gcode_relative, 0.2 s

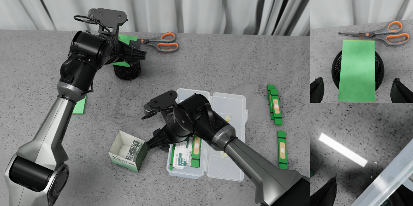R 316 -3 28, 11 21 -97, 56 -82 -11, 55. L 513 137 163, 66 -10 -75, -15 -99 0, 75. Camera 3 5 859, 45 4 -89, 4 -100 -2

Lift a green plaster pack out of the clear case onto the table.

T1 G91 G1 X-0.3 Y-0.2 Z-0.4 A0.0 B0.0 C0.0 S54.9
T2 G91 G1 X0.0 Y0.0 Z0.0 A0.0 B0.0 C0.0 S74.5
